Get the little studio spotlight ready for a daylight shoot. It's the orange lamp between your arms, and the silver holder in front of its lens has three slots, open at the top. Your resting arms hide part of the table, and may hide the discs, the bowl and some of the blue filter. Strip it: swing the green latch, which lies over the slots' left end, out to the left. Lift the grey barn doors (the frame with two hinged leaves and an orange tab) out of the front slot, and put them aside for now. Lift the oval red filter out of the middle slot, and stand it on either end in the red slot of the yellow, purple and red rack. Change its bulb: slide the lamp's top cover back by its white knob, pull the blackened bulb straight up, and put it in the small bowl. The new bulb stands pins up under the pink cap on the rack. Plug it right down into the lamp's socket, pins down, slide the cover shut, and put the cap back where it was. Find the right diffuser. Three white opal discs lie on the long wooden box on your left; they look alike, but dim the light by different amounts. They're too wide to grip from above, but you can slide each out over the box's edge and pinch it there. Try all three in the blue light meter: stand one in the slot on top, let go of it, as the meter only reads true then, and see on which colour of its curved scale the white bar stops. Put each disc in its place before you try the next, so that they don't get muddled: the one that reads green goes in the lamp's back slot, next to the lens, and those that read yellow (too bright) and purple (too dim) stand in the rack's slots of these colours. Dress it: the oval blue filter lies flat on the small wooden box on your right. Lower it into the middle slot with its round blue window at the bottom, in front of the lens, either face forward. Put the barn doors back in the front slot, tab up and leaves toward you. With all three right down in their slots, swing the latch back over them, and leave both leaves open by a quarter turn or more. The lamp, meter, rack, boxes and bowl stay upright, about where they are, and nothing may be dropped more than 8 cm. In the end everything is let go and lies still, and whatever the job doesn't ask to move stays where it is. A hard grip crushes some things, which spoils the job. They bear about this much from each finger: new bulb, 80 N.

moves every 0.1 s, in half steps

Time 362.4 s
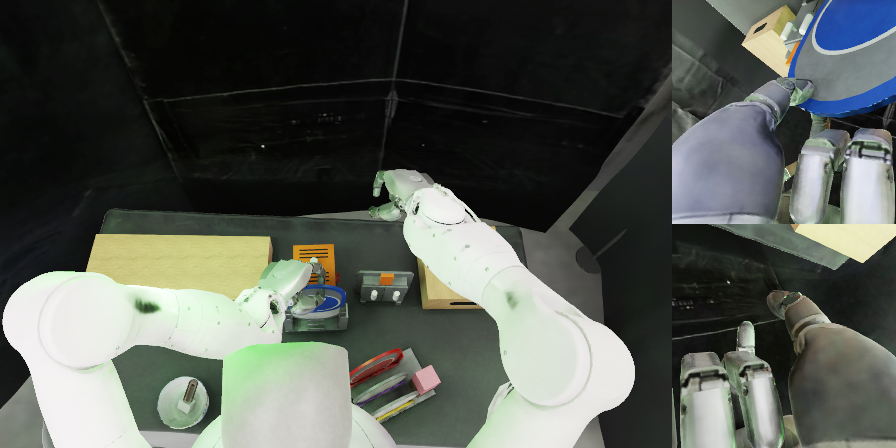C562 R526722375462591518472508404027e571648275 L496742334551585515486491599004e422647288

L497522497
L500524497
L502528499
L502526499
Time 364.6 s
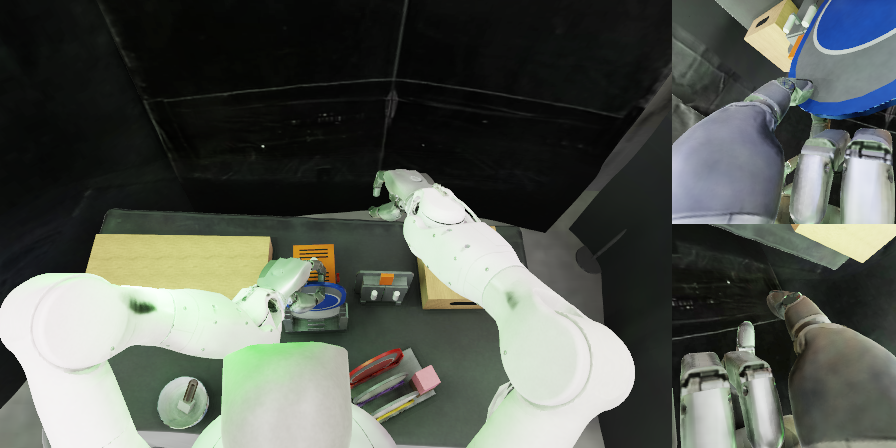C562 R526722375462591518472508404027e571648275 L496740335552584516486490599004e420647287

L500506497500500497499
L500506497
L500508497
L500508497
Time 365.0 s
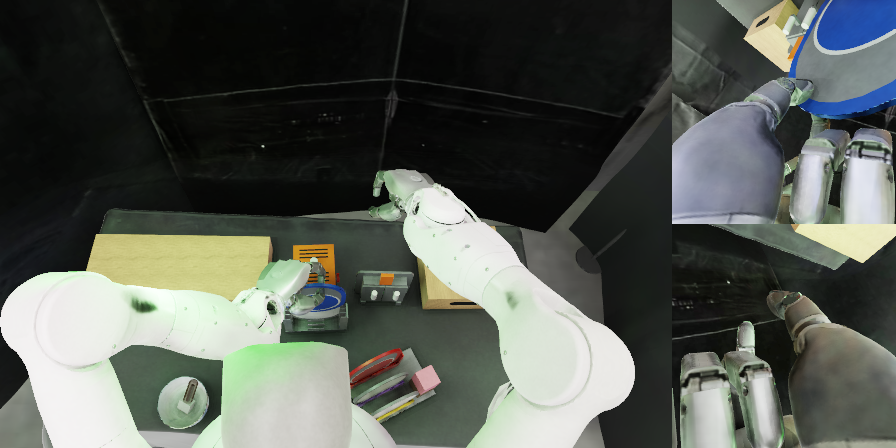C562 R526722375462591518472508404027e571648275 L496741335553583516486490598004e420648288

L500508497
L500506497499502498499
L500504497
hold
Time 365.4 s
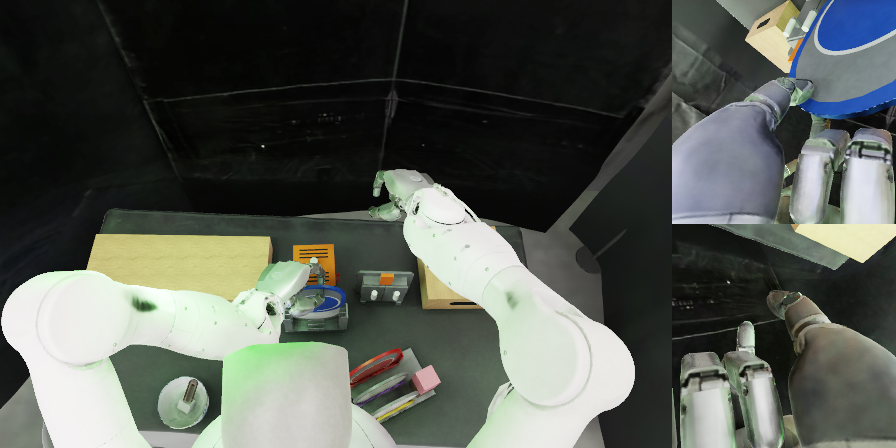C562 R526722375462591518472508404027e571648275 L496742334554583515486491599004e420649289

hold
hold
L503504497
L502506496499502498499
L502504496496502498499
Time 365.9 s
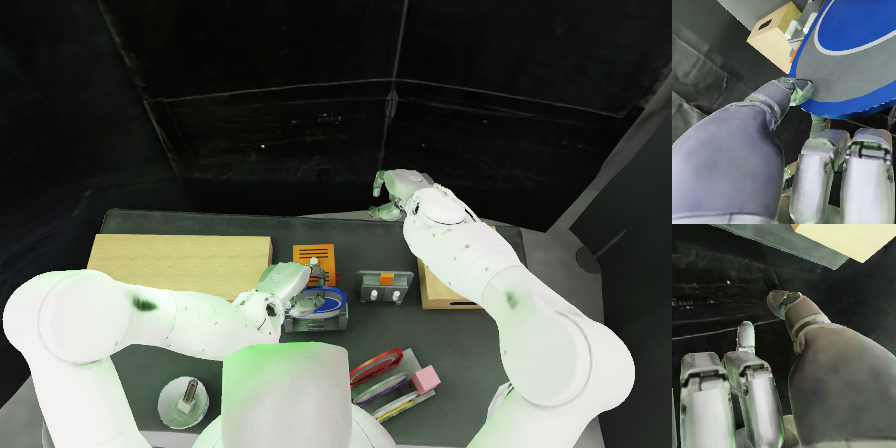C562 R526722375462591518472508404027e571648275 L496743334555582514487491599004e420649289

hold
hold
hold
hold
L500506500
